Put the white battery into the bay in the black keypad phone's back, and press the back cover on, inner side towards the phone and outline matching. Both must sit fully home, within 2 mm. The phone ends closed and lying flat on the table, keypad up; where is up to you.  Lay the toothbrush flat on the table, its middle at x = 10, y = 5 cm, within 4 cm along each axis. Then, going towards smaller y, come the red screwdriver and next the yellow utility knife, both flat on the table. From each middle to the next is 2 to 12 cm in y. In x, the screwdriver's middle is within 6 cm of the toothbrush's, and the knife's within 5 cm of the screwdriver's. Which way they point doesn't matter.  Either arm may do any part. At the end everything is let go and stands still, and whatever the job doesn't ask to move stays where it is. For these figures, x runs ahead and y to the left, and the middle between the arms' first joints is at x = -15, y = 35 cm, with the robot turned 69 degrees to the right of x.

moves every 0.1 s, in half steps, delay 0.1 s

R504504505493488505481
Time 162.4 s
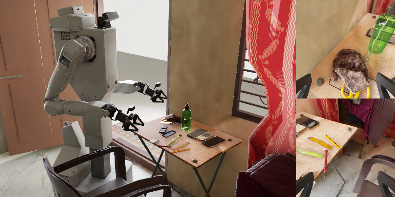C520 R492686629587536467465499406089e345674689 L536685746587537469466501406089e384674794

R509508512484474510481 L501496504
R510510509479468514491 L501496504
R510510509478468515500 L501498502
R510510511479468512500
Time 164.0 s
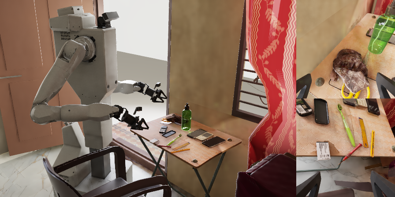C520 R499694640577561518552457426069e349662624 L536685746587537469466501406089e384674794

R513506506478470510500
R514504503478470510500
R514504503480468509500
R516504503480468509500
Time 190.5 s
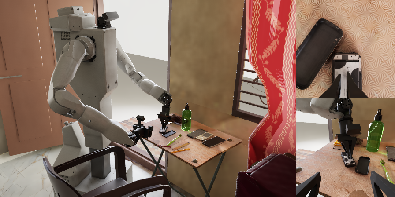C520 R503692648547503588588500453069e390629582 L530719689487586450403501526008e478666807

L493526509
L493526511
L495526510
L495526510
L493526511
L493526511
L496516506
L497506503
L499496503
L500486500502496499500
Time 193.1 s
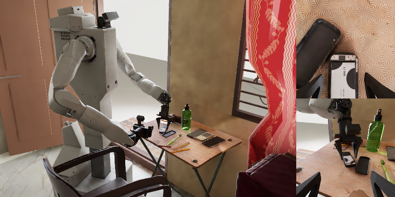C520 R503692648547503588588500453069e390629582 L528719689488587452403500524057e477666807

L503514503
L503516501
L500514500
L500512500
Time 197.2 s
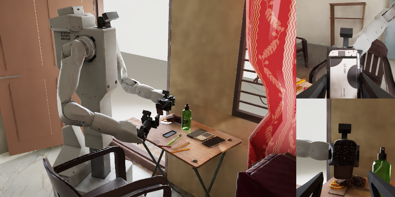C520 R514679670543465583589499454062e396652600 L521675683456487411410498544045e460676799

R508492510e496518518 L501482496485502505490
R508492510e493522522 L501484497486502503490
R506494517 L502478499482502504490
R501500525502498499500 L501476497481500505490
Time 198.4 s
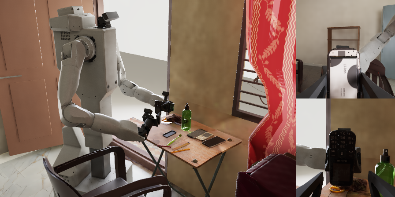C520 R517678674543465583589499454062e395657605 L519671682456465418412500547045e457679792

L502494499
hold
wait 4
R505500515503500501500
R510500526
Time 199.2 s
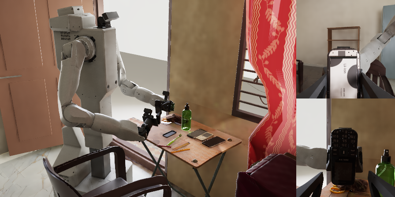C520 R517678675543465583589499454062e395657605 L519670682456464418412501547045e457678792

R509498531
R509498524
R507498519e498514518
R508498516501502502500e496516518
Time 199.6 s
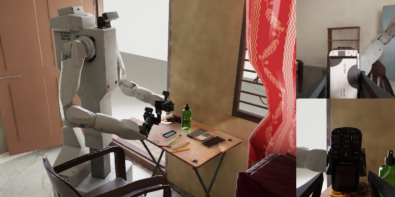C520 R518677679543464583589500454062e397659607 L519670682456464418412501547045e457678792

R505496515
R500500517
R503498514
R505498509
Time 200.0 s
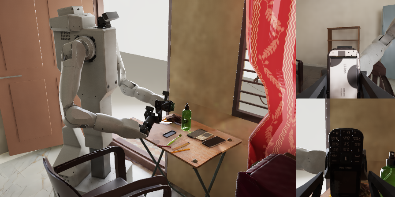C520 R519676682543464582589501454062e397661609 L519670682456464418412501547045e457678792

R503498508
R503500508
R502500506e497508510
R501500504e497508510
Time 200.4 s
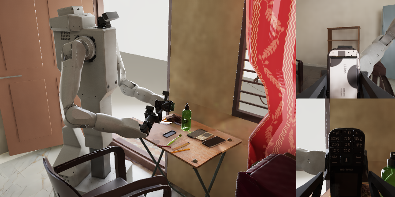C520 R520676683544464583589501454062e397661610 L519670682456464418412501547045e457678792

hold
hold
hold
hold
R498500501498500501474
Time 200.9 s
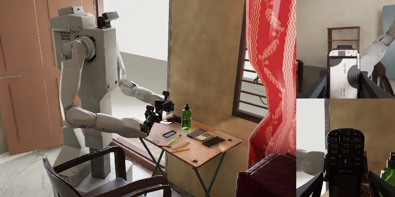C520 R520676683544464582588501453062e397662611 L519670682456464418412501547045e457678792

R497500503498500501474
R499502503500500500487
R498502501500500500492
R498502501500500500492
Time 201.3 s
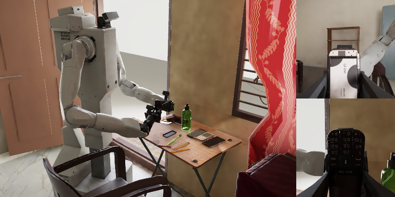C520 R520676684544464582588501453045e397662611 L519670682456464418412501547045e457678792

R498502501500500500492
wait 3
L500500500500500500518
L500500500500500500518
L511494524504490501514
L521488546511482502500
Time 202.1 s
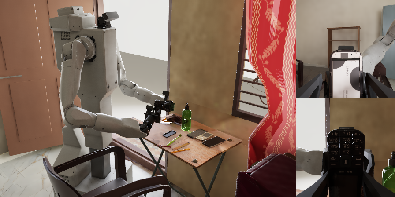C520 R520677684544464582589501453045e396662611 L520669682457464417411501546061e457678793

R509502495488502509490 L519488565515476501500e473490584
R514510491475504518490 L508502569518476502500
R514510484470506522490 L490510567518476504500
R518504479469506520490e493470464 L481508564518474504500
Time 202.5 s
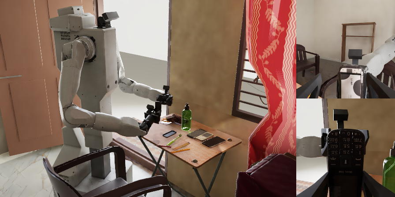C520 R520680685548478585588505452045e395660608 L525665693473472408404497529062e451677806

R517504483471506519490e497474469 L474510563518472504500
R515506488471504519490 L469512562519472506500
R513506489471504519490 L471512566519470506500
R516504486471504519490 L471512561518472504500
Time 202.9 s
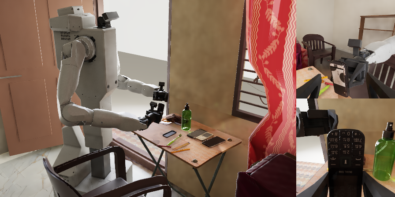C520 R523683682552504585585508447045e395654602 L523665704495482402400493507062e438674821

R513496489483504511490 L474510541514484503500
R512498491483504511490 L474510541514482503500
R512510491476504517490 L482508551517474505500
R512514491469504520490 L477498559516472503500
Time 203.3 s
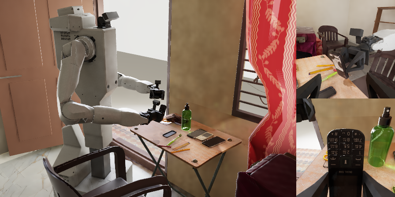C520 R525686681553524581582510444045e397651598 L521666714512492401401491489062e426670831

R516496490482504509490 L474514539513484506500
R516492490484504508490 L474514539513482506500
R513510489476504517490 L480510550517474505500
R515516488470504522490e530496502 L478498563518470502500
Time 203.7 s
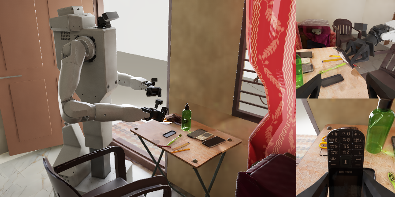C520 R526689679551543575579510440045e400648597 L519666723529502404405491471062e413665837

R522508490470504517490e536500506 L469510562519470506500
R522508496472506517490 L469512560520470508500e403466508
R520510501473504518490 L469506556517470507500e405468496
R517514500473504518490 L475506560515468507500
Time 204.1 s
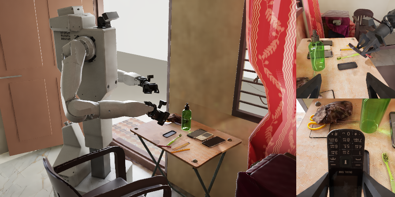C520 R528695676544566561576509435045e406647597 L515666736550515414414495449062e397658841

R522512496473504518490 L475508560517470507500
R521514494471504519490 L475506560517470507500
R523514492471506519490 L481504535510482505500e440486475
R524512496470506517490 L486506509e465502474
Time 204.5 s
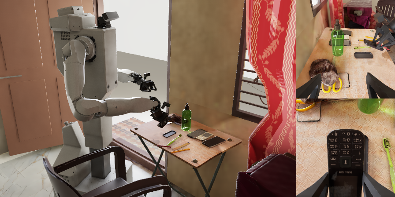C520 R529700675533583544572507431045e416646599 L512666748566525429427500432062e382652840

R522514496471504519490e617388466 L496506501
R521516488466504523490e651338458
R530518472459508523490e668320471 L497504499
R534522464456508525490e677312485 L497504499e491508480
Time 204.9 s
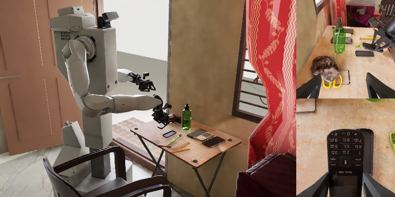C520 R529704678526590535571507430045e427640598 L511666749567526431428499430062e378652836

R529522464458508524490e666324493 Le489512476
R524528460459508523490e642348499
R523528453464508517490e620372503
R526524448467508514490e596396506
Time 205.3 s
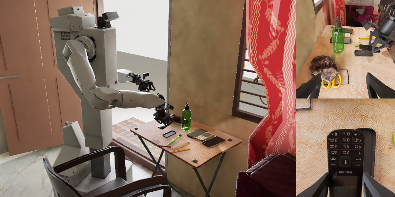C520 R530707679520594528570507429045e439629597 L511666748566526430428499431062e376653834

R527518452474508510490e573422508 Le489510476
R525512463481506505490e552448509 Le487512471
R523502481489502500490e529476509
R518492498
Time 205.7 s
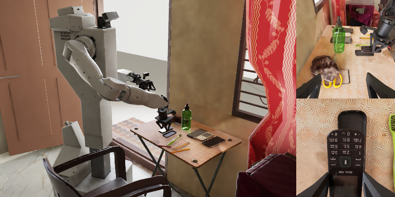C520 R532712672514598515567501426045e449619598 L511666749567527430428499431062e376654832

R505498502
R503498503
R503498503
R503496503
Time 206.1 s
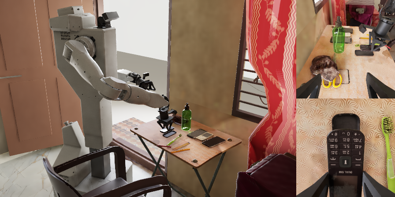C520 R534712672515598514567500426045e450618599 L511667748566527430428499431062e375654831

R503496503
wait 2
R516510514
R530520525500498500490
R529526526
R511528519
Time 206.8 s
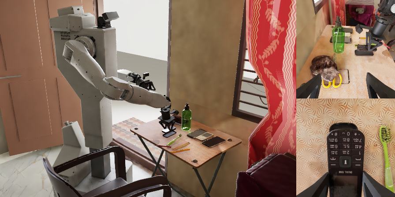C520 R538713675515598514567500426045e453619601 L511667748566527430428499431062e375655831

R500524506e496526512
R497522497e490526508
R496518495
R494514496
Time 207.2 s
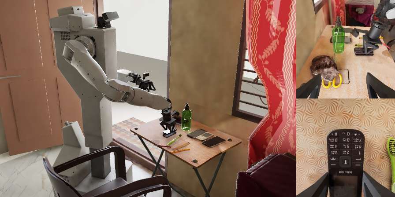C520 R538718677515598515569500427045e454623605 L511667748566527430428499431062e375655831

R501510496
R501510496
R501510497
R500510500e493516505
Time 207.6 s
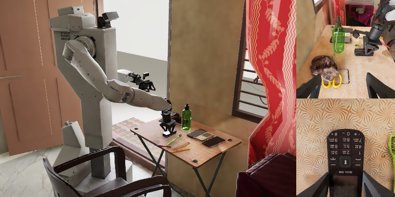C520 R538719676515598514568500427045e453624605 L511667748566527430428499431062e375655831

R495516498e489520504
R490522497
R488526491
R488528490
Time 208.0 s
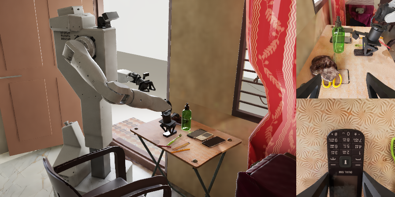C520 R539721677516598515568500427045e453626606 L511667748566527430428499431062e375655831

R488522490
R488520490
R489510493
R492500496
R493484498e496500495
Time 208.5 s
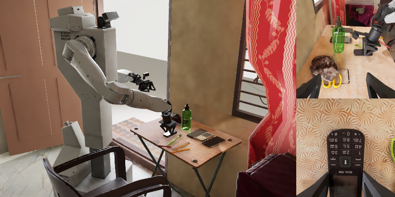C520 R539721677516597515568500427045e452626605 L511667748566527430428499431062e375655831

R495470498e501484491
R495474493
R498480484
R498486477
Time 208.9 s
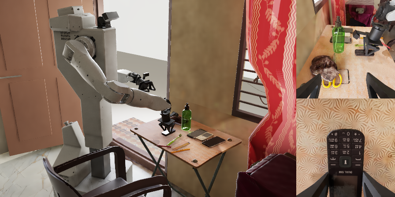C520 R537719678514598515569502427045e452625604 L511667748566527430428499431062e375655831

R494490479
R493490481
R495490485
R498494488
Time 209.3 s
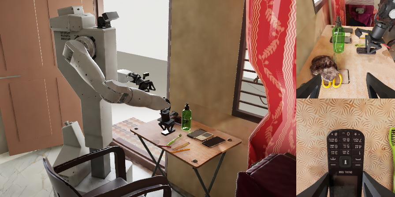C520 R536717675514598515568501427045e451624602 L511667748566527430428499431062e375655831

R500498489
R502498493
R502498493
R502496493
R502498495
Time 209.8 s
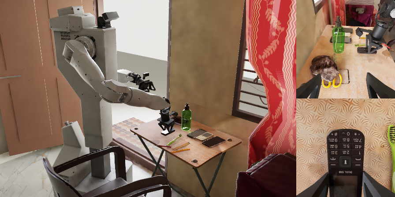C520 R536716674515598515568501427045e450623602 L511667748566527430428499431062e375655831

hold
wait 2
R499508498
R499514498500498500490
R496518501
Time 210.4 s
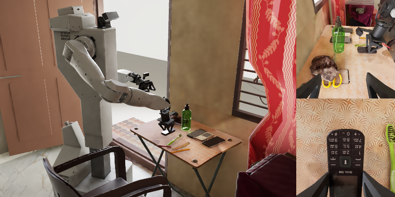C520 R536717674515598514568501427045e450623601 L511667748566527430428499431062e375655831

R498514501
R500512506
R501514508
R501514508e495520508
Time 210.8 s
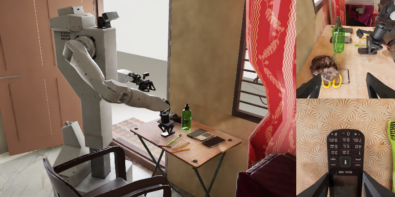C520 R536719673515598514568500427045e450623602 L511667748566527430428499431062e375655831

R498512507e495520508
R492512507501500502520
R493508505501500502520
R498504505501500502514
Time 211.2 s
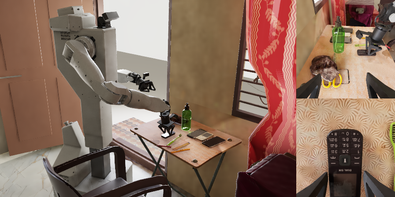C520 R536720673515598514569500427056e450625602 L511667748566527430428499431062e375655831

R498502505
R498502505
R498502505
R498502505
hold
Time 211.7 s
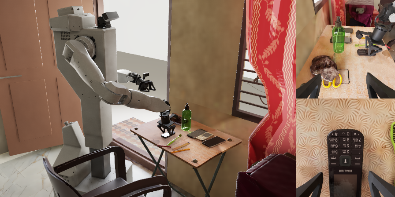C520 R536720673515598514569500427063e450626603 L511667748566527430428499431062e375655831

hold
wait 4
R501476496500498500500
R504450492501496497500
R511442479504494494464
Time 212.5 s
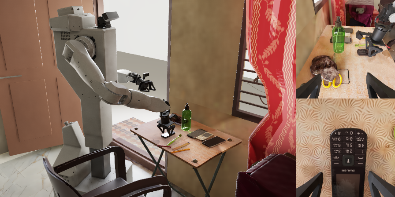C520 R535719674513598515569501428063e450625602 L511667748566527430428499431062e375655831

R522446460505492492464
R528466441505488490478
R524482432507484489500
R529488428509484488500e469492473
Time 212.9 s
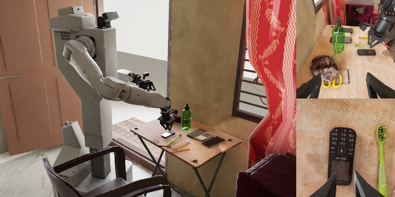C520 R537711669516596522576502435025e448618597 L511667748566527430428499431062e375655831

R532490429509484488500e465508479
R519500446506492494500
R498518458504494499500
R503514467504494499500e478526497
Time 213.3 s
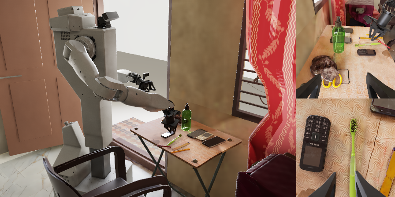C520 R543709657520594528581500442026e444617594 L511667748566527430428499431062e375655831

R511506471503496497500e477532502
R505512473
R494518472500498500500
R498506484
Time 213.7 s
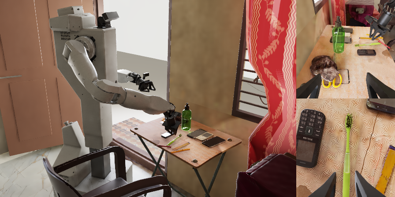C520 R544711654520593531583500444026e442621594 L511667748566527430428499431062e375655831

R503504490e487524505
R502510495e486530507
R495522498
R489530498
